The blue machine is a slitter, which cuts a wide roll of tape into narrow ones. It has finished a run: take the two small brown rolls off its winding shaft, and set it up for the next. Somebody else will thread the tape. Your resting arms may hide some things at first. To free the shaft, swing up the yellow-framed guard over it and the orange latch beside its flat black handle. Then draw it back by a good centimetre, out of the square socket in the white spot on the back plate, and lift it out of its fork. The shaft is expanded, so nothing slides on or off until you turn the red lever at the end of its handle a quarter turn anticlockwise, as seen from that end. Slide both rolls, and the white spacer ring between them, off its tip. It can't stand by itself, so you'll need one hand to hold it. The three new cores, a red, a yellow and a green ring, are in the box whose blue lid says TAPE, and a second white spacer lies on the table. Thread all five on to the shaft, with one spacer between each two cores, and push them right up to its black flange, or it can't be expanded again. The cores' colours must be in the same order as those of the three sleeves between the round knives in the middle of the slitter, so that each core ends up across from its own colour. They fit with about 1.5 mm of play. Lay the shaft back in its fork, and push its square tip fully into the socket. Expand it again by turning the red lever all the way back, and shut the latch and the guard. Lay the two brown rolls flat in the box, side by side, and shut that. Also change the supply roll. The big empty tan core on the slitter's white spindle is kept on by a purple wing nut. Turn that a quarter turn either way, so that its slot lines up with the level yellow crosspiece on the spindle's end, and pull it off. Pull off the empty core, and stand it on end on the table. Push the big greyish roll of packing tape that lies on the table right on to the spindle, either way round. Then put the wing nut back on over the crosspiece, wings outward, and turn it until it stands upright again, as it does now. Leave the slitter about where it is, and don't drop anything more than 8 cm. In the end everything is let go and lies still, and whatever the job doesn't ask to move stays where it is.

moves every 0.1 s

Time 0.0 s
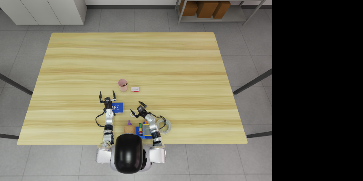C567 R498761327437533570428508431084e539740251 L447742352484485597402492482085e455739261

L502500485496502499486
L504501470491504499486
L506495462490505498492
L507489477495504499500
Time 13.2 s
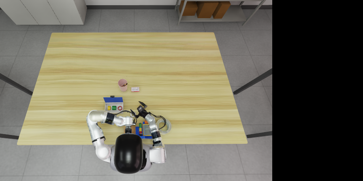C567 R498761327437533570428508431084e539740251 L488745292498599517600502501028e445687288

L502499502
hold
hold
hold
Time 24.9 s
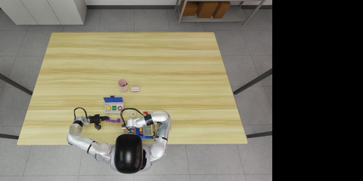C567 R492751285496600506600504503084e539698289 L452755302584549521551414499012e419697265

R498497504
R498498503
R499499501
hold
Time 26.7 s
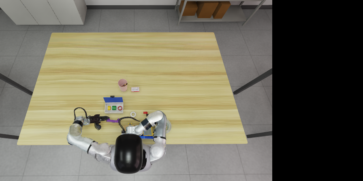C567 R490755276494600507600506501079e533699290 L452755302584549521551414499012e419697265

R501502499500500499494
R501502506499500499494
R501502511499500499504
R501502514
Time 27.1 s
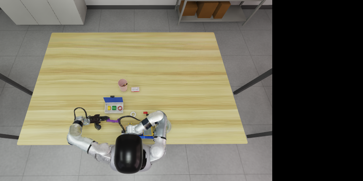C567 R490755276494600505600505504079e534698289 L452755302584549521551414499012e419697265

R501502513
R501502515502504500500e502492500
R501502518503504500500e502491500
R501502520503505500500
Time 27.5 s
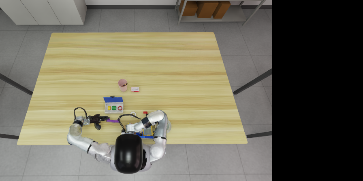C567 R490755277494600503600505507079e534696290 L452755302584549521551414499012e419697265

R501502520503505500500
R502502521503505500500
R502502521504506500500
R502502519504506500500
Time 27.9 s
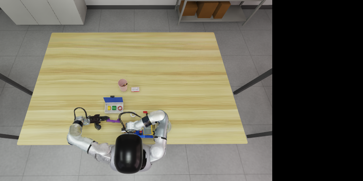C567 R490755279494600502600506507079e535696290 L452755302584549521551414499012e419697265

R502502514504505500500
R502502514504506500500
R502502514504506500500
R502502514504506500500
R502502514504506500500
R502502514504506499500
R502502514504506500500
R502502514504506500500
R502502513503506500500
R502502513503505500500
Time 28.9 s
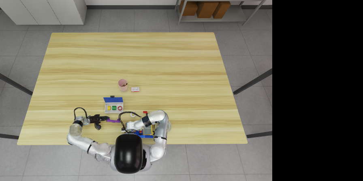C567 R490755280494600503600506507079e535695290 L452755302584549521551414499012e419697265

R502501513503505500500
R502502512503505500500
R502502512503506499500
R502502512504506499500
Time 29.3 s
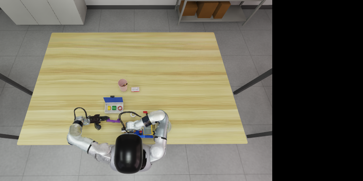C567 R490755280494600503600506507079e535695290 L452755302584549521551414499012e419697265

R502502512504506499500
R502502512503505500500
R502501512503505500500
R502501512503505500500
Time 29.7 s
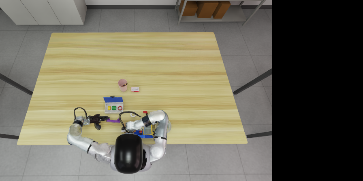C567 R490755280494600503600506506079e535695290 L452755302584549521551414499012e419697265

R502501511503505500500
R502502510503504500500
R502502510503504500500
R502502510503504500500
R502501510503504500500
R502501510503504500500
R502502510503504500500
R502502510503504499500
R502501510503504499500
R502501510503504499500
R502501509503504500500
R501500509503504500500
R500499509503504500500
R501500512502504499500
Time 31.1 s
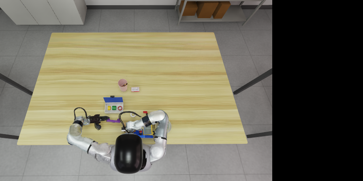C567 R490755281494600504600506505079e535695290 L452755302584549521551414499012e419697265

R501500515502503499500
R501500517502504500500
R501500515502504500500
R501500511502503500500
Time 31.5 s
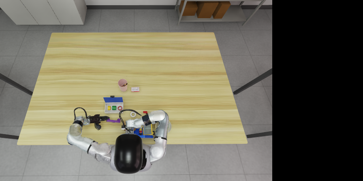C567 R490756284494600504600505504079e536695289 L452755302584549521551414499012e419697265

R501500507502503500500
R501500507502503500500
R501500507502503500500
R501500507502503500500
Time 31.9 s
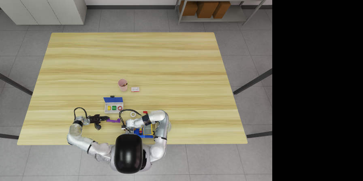C567 R490756284494600504600505504079e536695289 L452755302584549521551414499012e419697265

R501500507502503500500
R501500507502502500500
R501500507502502500500
R501500507502503500500
R501500507502503500500
R501500507502503500500
R501500507502503500500
R501500507502503500500
R501500510502503500500
R501500513503504500500
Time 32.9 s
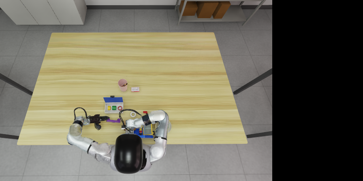C567 R490756284494600504600505505079e536695289 L452755302584549521551414499012e419697265

R500500517503504500500
R501500520503505500500
R501500521502505500500
R501499520502504500500
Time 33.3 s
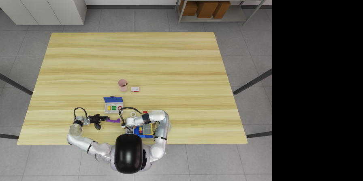C567 R490756288495600505600505504079e536694289 L452755302584549521551414499012e419697265

R501499521502504500500
R501499520501503500500
R500499517
R500498509
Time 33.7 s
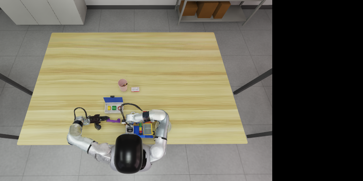C567 R491756294496600507600504501080e536694289 L452755302584549521551414499012e419697265

R499497508
R498496508
R498496510
R498496510500499501500
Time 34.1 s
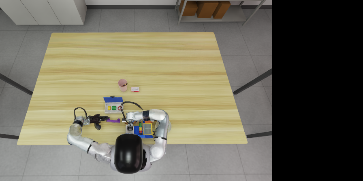C567 R491756296496600506600504501080e536694289 L452755302584549521551414499012e419697265

R498496508
R498496505
R497496503
R497496502
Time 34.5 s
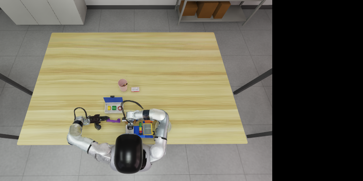C567 R491756297496600506600504502080e536694290 L452755302584549521551414499012e419697265

R497496502
R497496502
R498497502
R499498501
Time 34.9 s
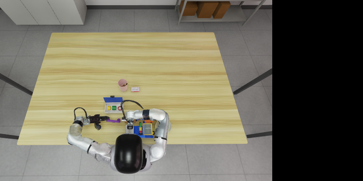C567 R490756298495600506600505502080e536693289 L452755302584549521551414499012e419697265

hold
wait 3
R503498507499507505500
R505497513497513509500
R507496516495517513500
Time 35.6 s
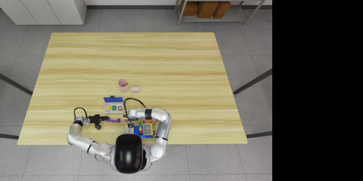C567 R492755301489599505599512491080e539694289 L452755302584549521551414499012e419697265

R505496516495517514500
R505496516495517514500
R504496516495516514500
R506496517495517514500
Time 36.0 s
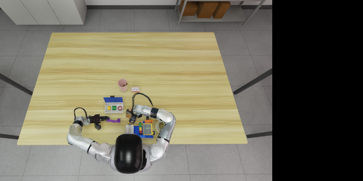C567 R494753307474596504591526469080e546695286 L452755302584549521551414499012e419697265

R507496517496517514500
R507496517496517514500
R507496517496517514500
R508497517495517515500
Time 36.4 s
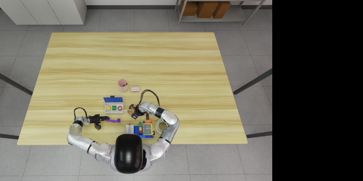C567 R498753313460591506577538449080e551697284 L452755302584549521551414499012e419697265

R509497517495517515500
R510497516495517515500
R510497516496517514500
R511498515496518514500
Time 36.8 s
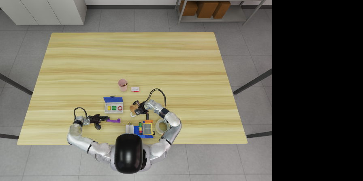C567 R502752319447584512557546432080e555700281 L452755302584549521551414499012e419697265

R511498515496518515500
R513498515496518515500
R513498515496517515500
R514499514496517515500
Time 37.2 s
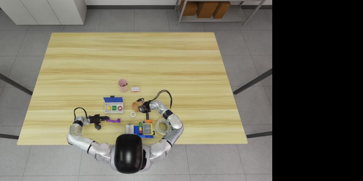C567 R507753323437575520533549419080e558703278 L452755302584549521551414499012e419697265

R514499513496518515500
R515500513496518514500
R515500513496518514500
R516500513496518515500
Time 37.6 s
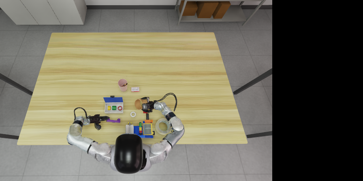C567 R512754328431566531506548412080e560706275 L452755302584549521551414499012e419697265

R517500512496518515500
R518500512496518515500
R518500513496518514500
R518500513496519514500
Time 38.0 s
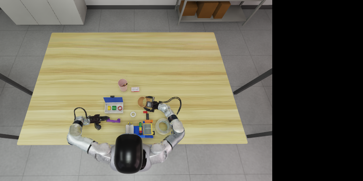C567 R518755332430556543479541412079e561710272 L452755302584549521551414499012e419697265

R516501512496518515500
R516501512496518515500
R518501512496518515500
R518501512496519514500
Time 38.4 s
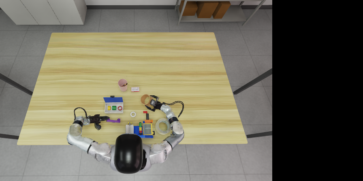C567 R524756336432547556453531417079e561714270 L452755302584549521551414499012e419697265

R517502511496519514500
R515504509496518514500
R513506507496518514500
R511506506496518514500
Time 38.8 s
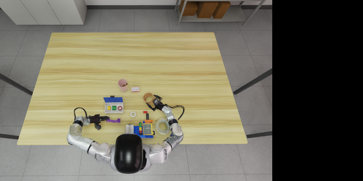C567 R529757339439539569432518429079e561717268 L452755302584549521551414499012e419697265

R508507505495518514500
R505507503495517514500
R504507502495517514500e497514490
R502509500497511509500e495513493
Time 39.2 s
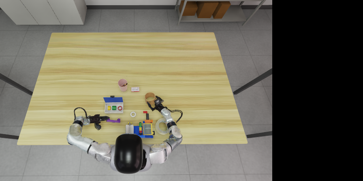C567 R531760340449534579417502445079e560721265 L452755302584549521551414499012e419697265

R500509500499504504500
R501505500
R500504499
R501502495500499499514
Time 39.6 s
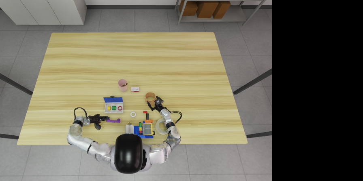C567 R532761341451533581415500448080e559723265 L452755302584549521551414499012e419697265

R502501492500499499505
R502498488
R502496488
R501497489
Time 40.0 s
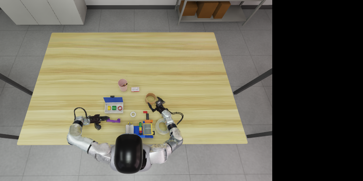C567 R533760338450533580415501447083e561721262 L452755302584549521551414499012e419697265

R499499492
R501500493
R502499492
R503499491
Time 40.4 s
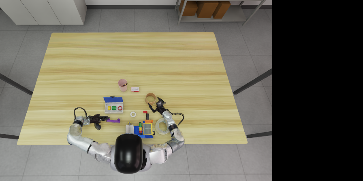C567 R534759336450533580415501447083e563720261 L452755302584549521551414499012e419697265

R502498490
R501500492
R500501495
R499502497
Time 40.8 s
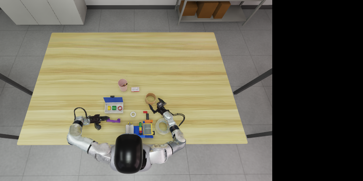C567 R535758335450533580415501447083e564719259 L452755302584549521551414499012e419697265

R500503497
R500503497
R500503497
R500502497
R499501498
hold
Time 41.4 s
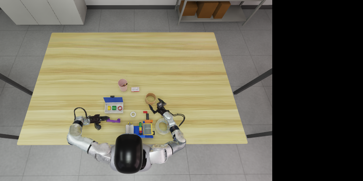C567 R535758334450533580415501447083e565719259 L452755302584549521551414499012e419697265

hold
hold
hold
R509500487495499497490
R518498475491498493490
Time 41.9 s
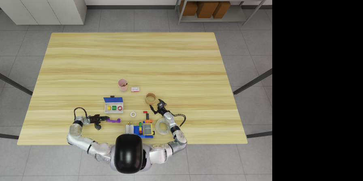C567 R538758332451537579416502446077e566717258 L452755302584549521551414499012e419697265

R521496467488497492495
R508497477492497496500
R508498477492497496489
R514497473490498495489
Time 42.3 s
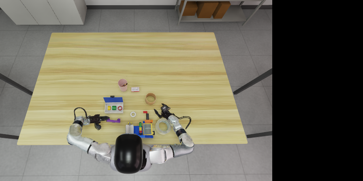C567 R544757322452550573417503444067e572708252 L452755302584549521551414499012e419697265

R522496466488498492494
R511497477492498496500
R511497478492497496490
R516497474491497495490
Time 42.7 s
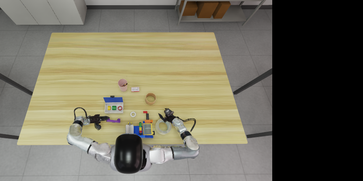C567 R550755313455561565419502441057e574698248 L452755302584549521551414499012e419697265

R523496467488498492494
R513498476492498495500
R512498477492498496489
R515499476491498495489
